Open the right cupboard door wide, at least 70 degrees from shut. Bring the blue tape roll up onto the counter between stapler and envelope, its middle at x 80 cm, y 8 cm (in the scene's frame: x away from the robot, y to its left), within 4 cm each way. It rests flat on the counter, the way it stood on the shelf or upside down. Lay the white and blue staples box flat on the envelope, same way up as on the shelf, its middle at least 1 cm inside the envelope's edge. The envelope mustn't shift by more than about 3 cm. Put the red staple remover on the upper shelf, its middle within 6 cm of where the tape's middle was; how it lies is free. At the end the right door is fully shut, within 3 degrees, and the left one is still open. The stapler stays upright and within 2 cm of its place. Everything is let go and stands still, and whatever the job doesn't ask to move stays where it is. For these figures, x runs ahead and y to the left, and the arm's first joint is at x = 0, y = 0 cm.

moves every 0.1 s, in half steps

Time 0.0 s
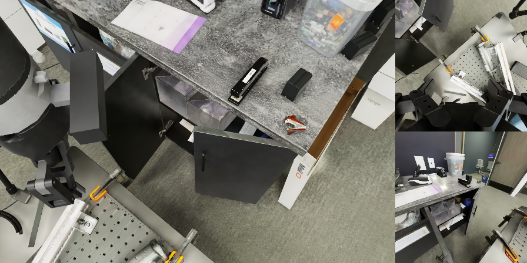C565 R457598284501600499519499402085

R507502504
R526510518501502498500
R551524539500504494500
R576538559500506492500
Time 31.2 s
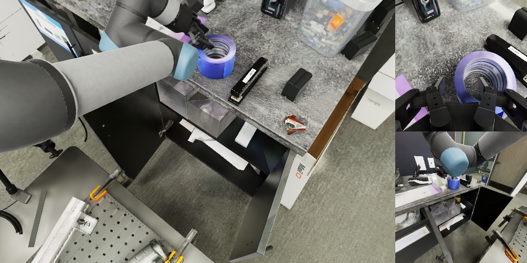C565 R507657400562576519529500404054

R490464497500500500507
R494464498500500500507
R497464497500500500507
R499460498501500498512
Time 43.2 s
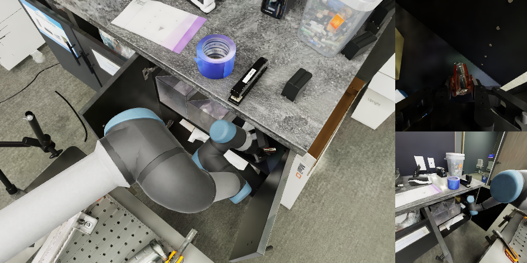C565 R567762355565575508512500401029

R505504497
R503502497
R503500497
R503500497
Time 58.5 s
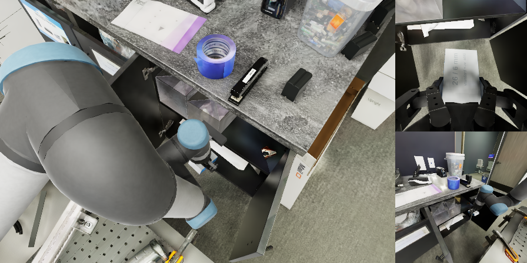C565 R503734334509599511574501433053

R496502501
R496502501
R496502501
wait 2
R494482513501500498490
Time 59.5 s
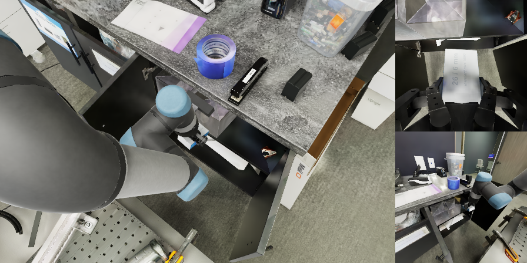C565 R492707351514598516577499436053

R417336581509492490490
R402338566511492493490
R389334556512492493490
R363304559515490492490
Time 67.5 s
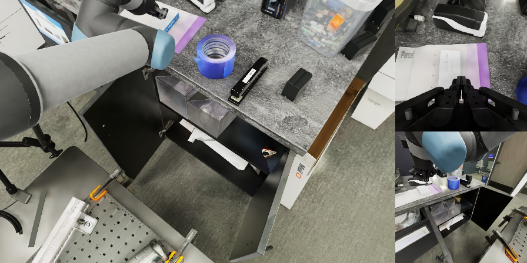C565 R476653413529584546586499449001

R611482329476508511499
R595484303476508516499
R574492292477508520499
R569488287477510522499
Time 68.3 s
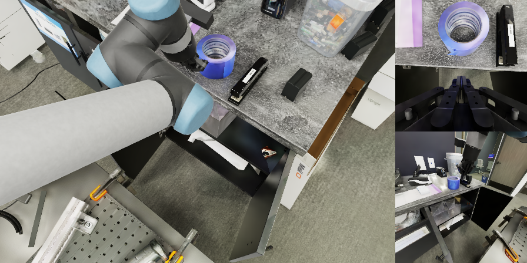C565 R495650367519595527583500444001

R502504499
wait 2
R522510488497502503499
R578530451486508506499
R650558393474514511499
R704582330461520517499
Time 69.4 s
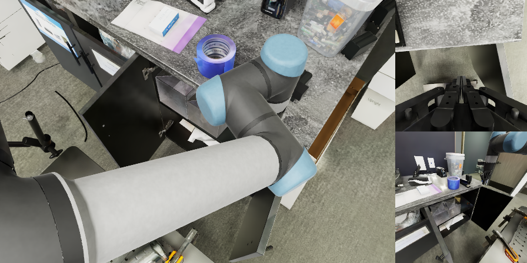C565 R542670321500600494573496432001

R605554319478512525499
R572544338482510524499
R555536354487510523499
R555536354487510523499
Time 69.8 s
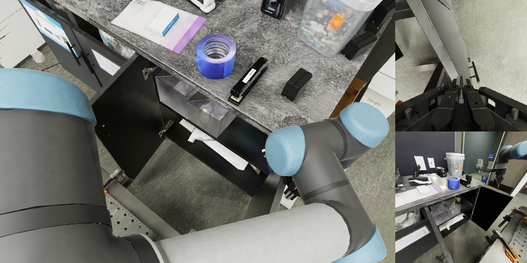C565 R557678288483597483569499427001

R522516436495504511499
R505506483
hold
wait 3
R500512500
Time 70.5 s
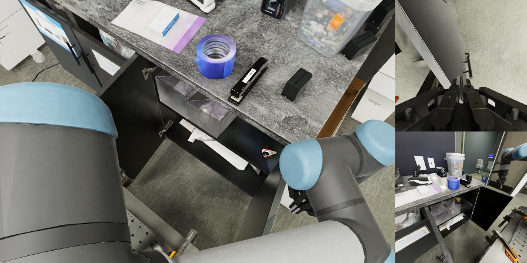C565 R559679283479596481568500427001

R498524501
R496534501
R495532503
R495532503
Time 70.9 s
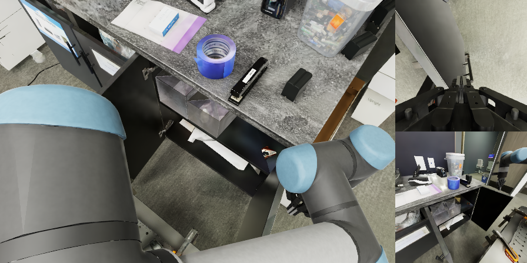C565 R558684283480596481568500426001

R495534503
R493536504
R493534504
R490534505
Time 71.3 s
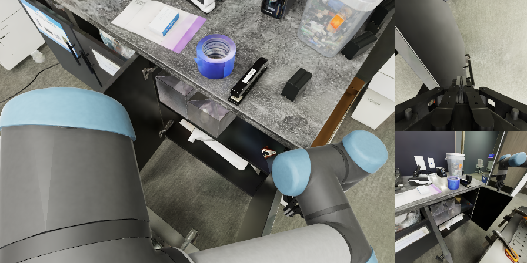C565 R558690283480596481568500426001

R488534507
R489524507
R489512507
R489504507
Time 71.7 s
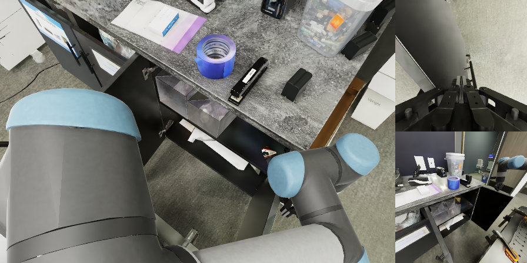C565 R557694284479596481568500426001

R487502509
R487500509
R487498509
R487496509
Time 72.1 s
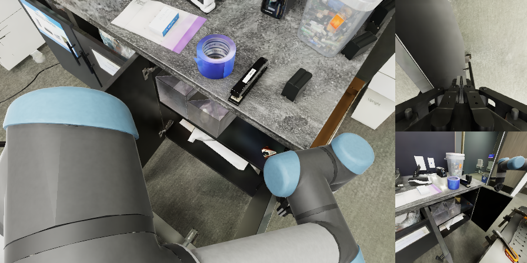C565 R555694284479596481568500426001

R484496510
R484494512
R477494514
R472494517501500498499
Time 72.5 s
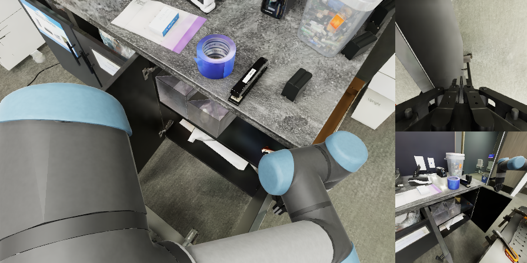C565 R552695286479596481568500426001

R479494514
R478494516
R478494518
R470494522502500499499
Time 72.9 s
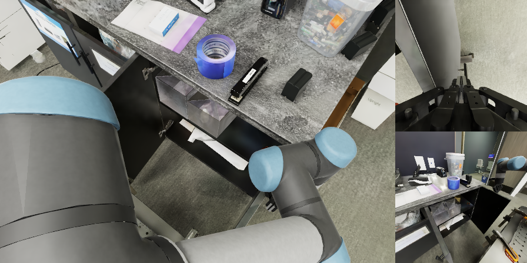C565 R548695288479596481568500426001

R473494521
R473494521
R474494523
R473494525
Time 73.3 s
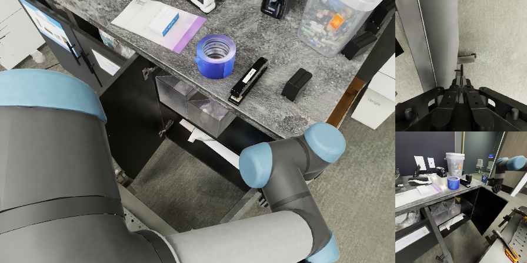C565 R543695291480596482568501426001

R473494525
R473494527501500496499
R475494528
R474494530503500497499
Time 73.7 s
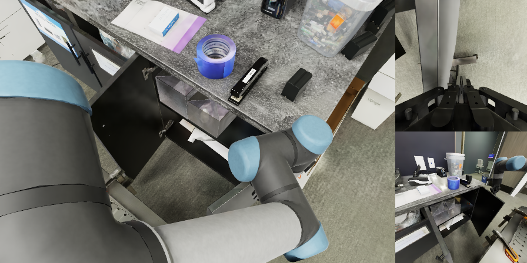C565 R539695295481597482568500426001

R475494528503500497499
R475494528506500495499
R477494528506498494499
R478496531507498492499
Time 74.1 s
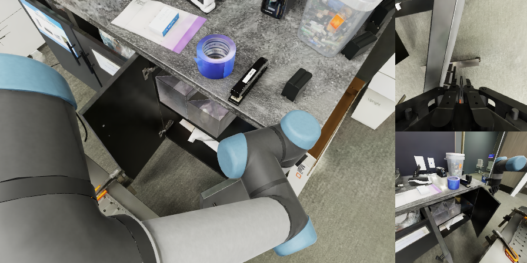C565 R535694299484598485568500427001

R478496531507500492499
R478494531509500490499
R480494532512500489499
R479494533512498487499
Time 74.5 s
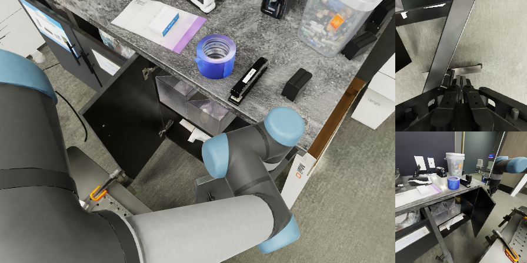C565 R532695304490599491568500427001

R481494534510498488499
R481494534512498487499
R481494534513498485499
R482494532515498486499
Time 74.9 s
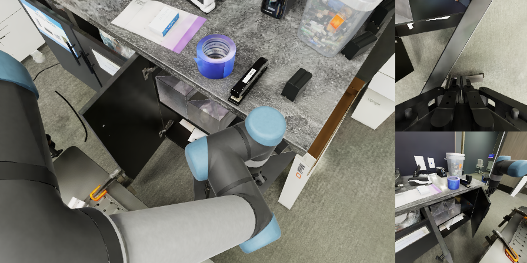C565 R529695310498600498569500427001

R483494535515498484499
R485496535517498484499
R485496535518498482499
R485496535518498482499
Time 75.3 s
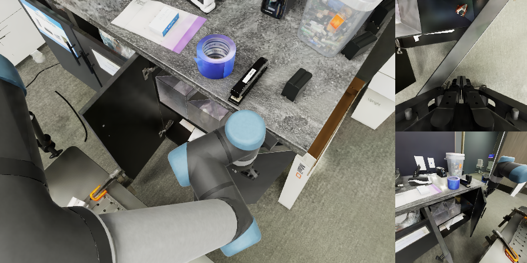C565 R527695315508599509570500428001

R485496535518498482499
R487496536516498482499
R487498536516498482499
R487502536518498482499
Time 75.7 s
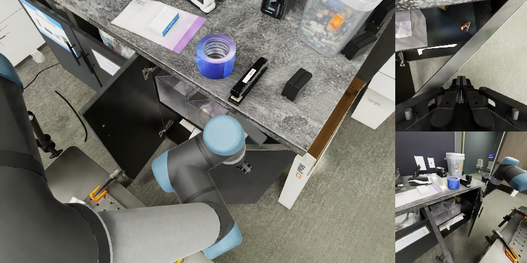C565 R525694321520596519570500429001

R485506535517498484499
R488508534517498486499
R487508536515498486499
R488508534515498486499
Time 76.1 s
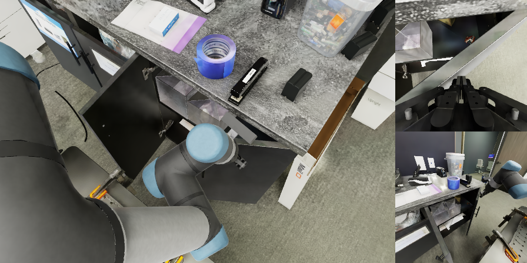C565 R524695327529591529571500430001

R490510534512496487499
R491510535511496491499
R491510537511496493499
R491508535511498493499
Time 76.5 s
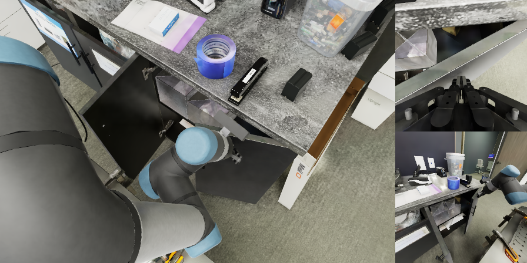C565 R523697333535586536572500431001

R494508534511498491499
R498508535511496491499
R497508537511496491499
R497508537509496492499
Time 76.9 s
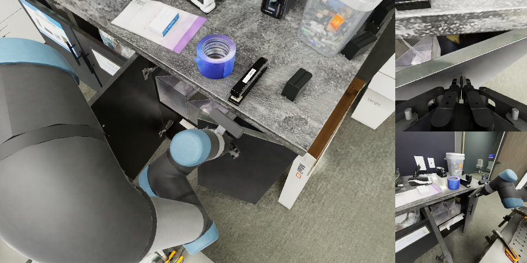C565 R523698338539582543574500432001

R500506535508498494499
R503504532506498495499
R502504528506498495499
R501504525
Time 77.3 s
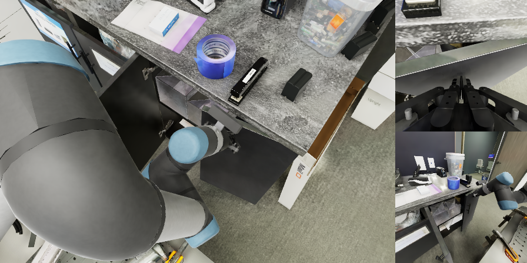C565 R524699343541579546574500433001

R501504523505500497499
R502502521
R500502519503500497499
R500502519503498497499
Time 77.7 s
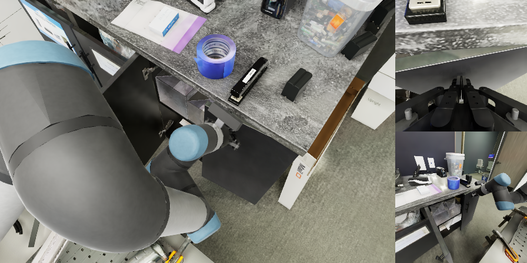C565 R525700346543577547574500433001

R501502517
R502502515
R500502515
R498502514502498499499
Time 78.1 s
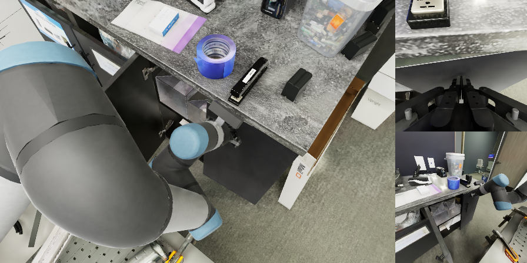C565 R526700348543576548575500433001

R498502512
R499502510
R501502511
R499502510502500499499
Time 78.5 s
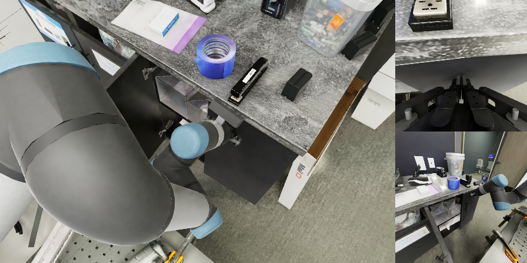C565 R526700350543575549575500434001

R499502510
R498502508
R498502508
R498502508
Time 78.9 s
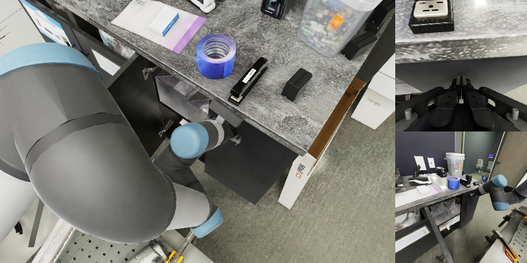C565 R527700351544575550575500434001

R499502510
R499502510502500499499
R499502510
R498502508
